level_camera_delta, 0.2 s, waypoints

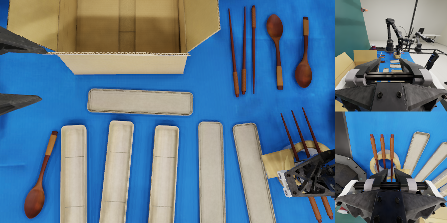R 284 611 13, 3 100 1, -96 3 -27, 16. L -166 383 134, 100 1 -2, -2 -3 -100, 61. Camera 681, 2 98 21, 100 -2 0

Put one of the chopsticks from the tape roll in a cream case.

R498502502500501500484 L500500500500500500500
